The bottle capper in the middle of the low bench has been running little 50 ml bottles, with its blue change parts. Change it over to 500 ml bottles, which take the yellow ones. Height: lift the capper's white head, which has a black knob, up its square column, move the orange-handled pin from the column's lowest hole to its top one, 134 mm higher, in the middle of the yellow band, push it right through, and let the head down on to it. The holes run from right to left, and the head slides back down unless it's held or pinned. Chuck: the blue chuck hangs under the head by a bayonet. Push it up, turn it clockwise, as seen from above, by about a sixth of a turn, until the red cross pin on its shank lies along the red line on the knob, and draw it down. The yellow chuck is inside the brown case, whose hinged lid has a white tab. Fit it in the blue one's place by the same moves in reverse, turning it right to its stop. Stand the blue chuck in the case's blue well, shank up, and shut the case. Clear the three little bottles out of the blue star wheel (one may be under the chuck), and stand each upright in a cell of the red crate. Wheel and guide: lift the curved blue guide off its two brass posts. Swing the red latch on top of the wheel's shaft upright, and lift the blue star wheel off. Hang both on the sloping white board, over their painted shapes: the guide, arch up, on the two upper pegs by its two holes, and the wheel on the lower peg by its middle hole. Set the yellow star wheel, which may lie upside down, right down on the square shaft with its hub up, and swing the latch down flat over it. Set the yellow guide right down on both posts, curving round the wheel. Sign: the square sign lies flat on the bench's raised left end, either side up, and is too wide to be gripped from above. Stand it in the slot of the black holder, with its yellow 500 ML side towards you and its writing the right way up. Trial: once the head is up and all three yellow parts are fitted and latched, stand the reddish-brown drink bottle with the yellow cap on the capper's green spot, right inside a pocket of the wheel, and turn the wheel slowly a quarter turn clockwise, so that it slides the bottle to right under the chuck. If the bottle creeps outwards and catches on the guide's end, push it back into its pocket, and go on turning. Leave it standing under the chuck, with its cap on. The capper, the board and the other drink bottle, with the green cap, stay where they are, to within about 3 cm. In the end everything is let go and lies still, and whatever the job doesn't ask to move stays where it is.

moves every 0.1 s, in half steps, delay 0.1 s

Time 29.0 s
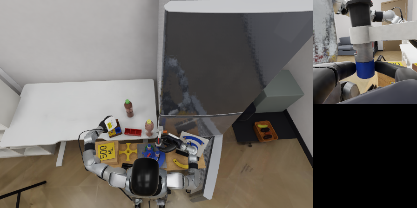C558 R507781342408490461460508591029e557766287 L416796392470586540581501559048e417740309

R500494500
R500496500
hold
hold
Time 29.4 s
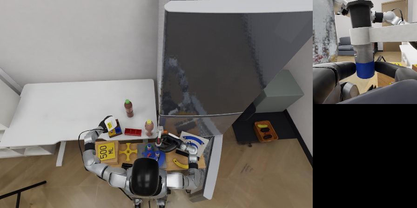C558 R507780342408490461460508591029e557766286 L416796392470586540581501559048e417740309

hold
R500500500500516500490
R500500500500532500490
R498496498500542500490
R496494502502544500490
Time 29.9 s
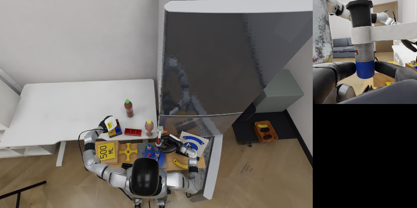C558 R508781342404489473472509596029e557766280 L416796392470586540581501559048e417740309

R496494502504544500490
R496496502504544498490
R496496502504544496490
R496498500504544496490
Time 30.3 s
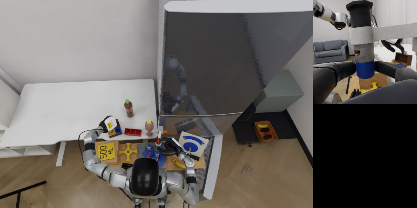C558 R507781343401488500499509600029e553765265 L416796392470586540581501559048e417740309

R496498500504544496490
R496498500502544496490
R496500500502544496490
R496502500502546496490
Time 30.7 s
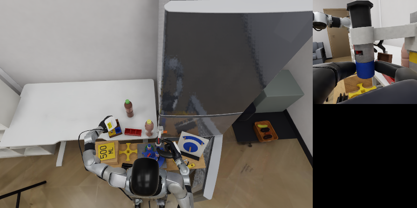C558 R507780343404489526525509596029e545764254 L416796392470586540581501559048e417740309

R494502500502546498490
R494498500502546496490
R494498500502530496490
R494498500502514496490
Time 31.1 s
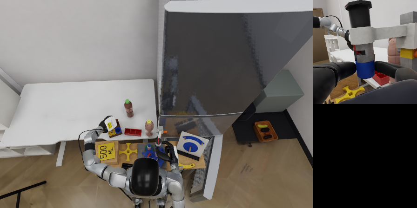C558 R508781343414490550549509586029e534762247 L416796392470586540581501559048e417740309

R494498500
R494498498
R494498498
R494498498
R494498498
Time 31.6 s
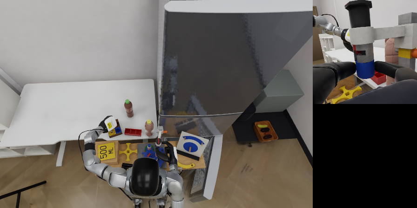C558 R508781344416491553552508585029e532761246 L416796392470586540581501559048e417740309

R494498498
R496498498
R496498500
R496498500
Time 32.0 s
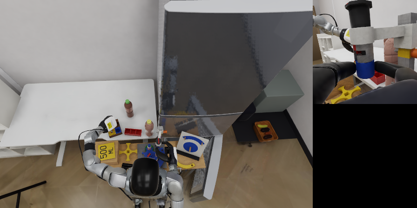C558 R508781344416491554554508584029e532761245 L416796392470586540581501559048e417740309

R496498498
R496500498500496500490
R498502496500494500490
R498504496500494500490
R498504498
R498508498
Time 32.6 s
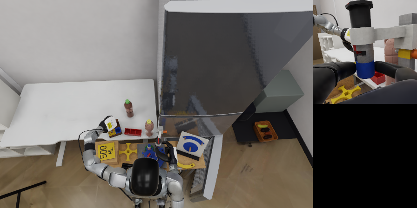C558 R508781344416491553553507585029e532761246 L416796392470586540581501559048e417740309

R498514496
R498520496
R498524496
R498526496
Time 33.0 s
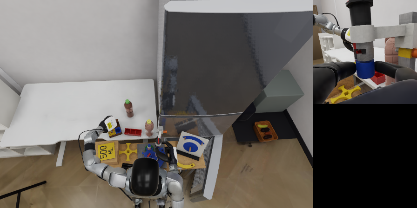C558 R508782344415491553552506585029e532761246 L416796392470586540581501559048e417740309

R498526496
R498528496
R498530496
R498530496
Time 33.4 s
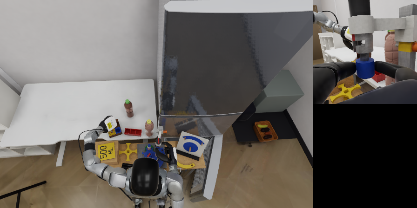C558 R508785344415490552552506585029e532762247 L416796392470586540581501559048e417740309

R498528494
R500524494
R498524494
R498526496
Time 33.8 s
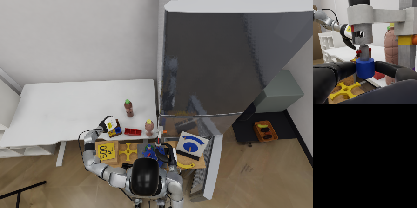C558 R508788344416490553552507585029e532763248 L416796392470586540581501559048e417740309

R498524496
R498520496
R500514494
R500510494
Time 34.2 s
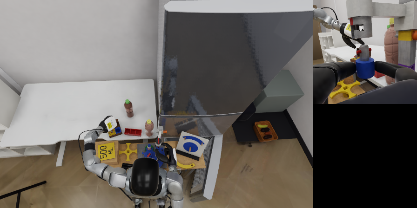C558 R508790344416490553552507585029e532764249 L416796392470586540581501559048e417740309

R500510496
R498510496
R498510496
R498506496
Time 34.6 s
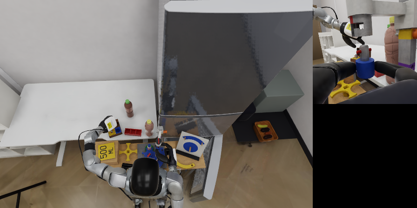C558 R508790344415490553552507585029e532764249 L416796392470586540581501559048e417740309

R500504498
hold
hold
hold
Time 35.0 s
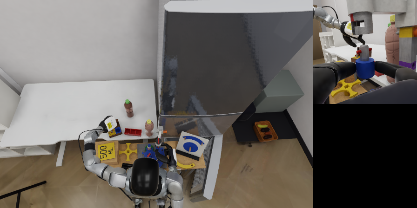C558 R508791343415491552552508585029e532763248 L416796392470586540581501559048e416739308

R511508473496496500490 L510486491500502500500
R519516445492492500490 L521472481
R528516430492490500490 L531458476500506498500
R503518452494486500490 L553458483498512496500
R475518473496480502490 L569464488496516496500
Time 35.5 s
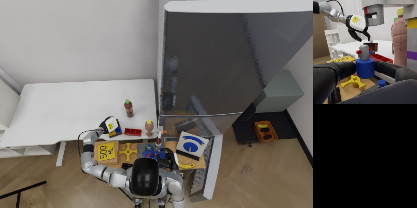C558 R510794334412494548547511588029e535760245 L420792389470587540583502556048e414738305

R453524485494476502490 L579474486494518496500
R463518488496482502490 L554482491498512498500
R456514504498484504490 L551480485498510498500
R445510521503486510490 L555478479496512498500
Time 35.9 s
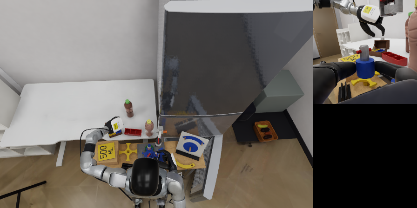C558 R503797332407493537536513592029e536761247 L432789386476588540588502548048e414736305

R432510532503482512490 L570476470496516496500
R449512519501488510490 L549486477496512496500
R451512523498490504490 L549482475498510496484
R444508535500492500490 L552482469496510498484
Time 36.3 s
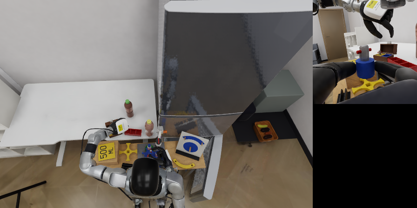C558 R494797337405487529528511595029e535767254 L442786382481590540591502540045e413735304

R435504552502492498490 L568478460496514496494
R450508533500494498490 L548484471496512496500
R452508531500494496490 L544486468496510498500
R446506539502494494490 L546486461496510498500
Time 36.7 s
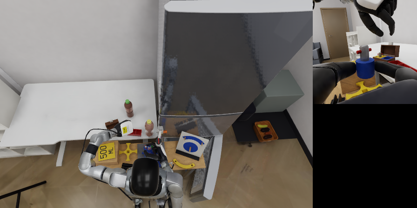C558 R486798344404488526525509596029e532771260 L452783376485591539594501533034e413734303

R433502554502494494490 L563480452496514496500
R452504533500496496490e492514538 L542484470498508496500e498494494
R473506514 L521490485
R486504499 L525490479498504498500
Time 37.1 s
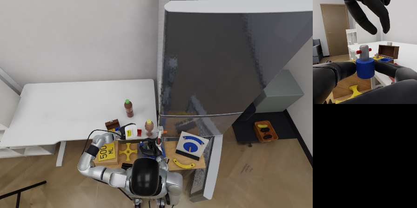C558 R478798351403491524523507597030e529774267 L461781370489592537597501526034e412733302

R490496503 L542490460496508498500
R492494502 L555486447496512498500
R492492502 L540488464498508498500
R494494502 L538488462498508498500
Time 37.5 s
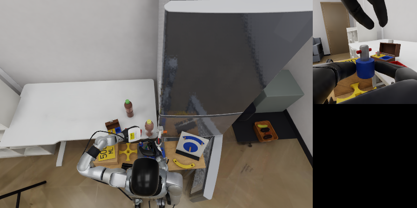C558 R477799351403492523522508597030e530774267 L468779363491593536598501520034e412732301

R496496502 L538492456496506498500
L543490452496508496500
L538492458496506498500
L525508473496504498500
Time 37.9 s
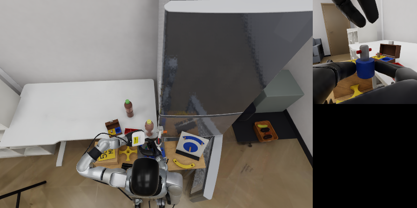C558 R477798351403491523522507597030e530774267 L475777355495593536599500515034e412731300

L515520483
L508528492
L502530494498500502500
L500526496
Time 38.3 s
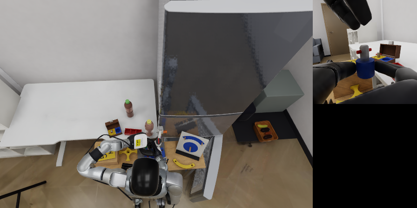C558 R477798351403491523522507597030e530774268 L479779352497594535599499512034e412733301

L502524496
L504524494498500500500
L504524494
L500522496498500502500
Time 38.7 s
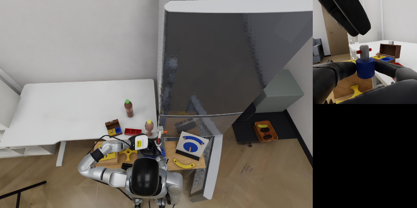C558 R477798351403491523522508597030e530774268 L480782351497594535599499511034e412735301

L500516496
L498512496
L498508498
L498508498
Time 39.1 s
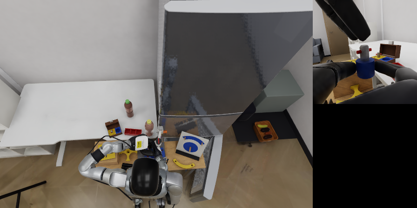C558 R477798351403491523522508597030e530774268 L480783351496594535599500511034e412736301

L498508498
L498508498
L498506498
L498504498
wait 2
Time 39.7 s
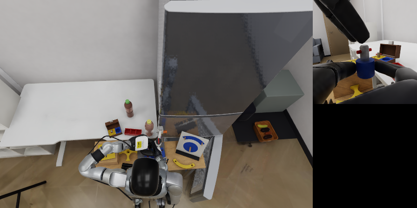C558 R477798351403491523522508597030e530774268 L480784351496594534599500511034e412736301

hold
hold
L498510502
L496516504
L494520506
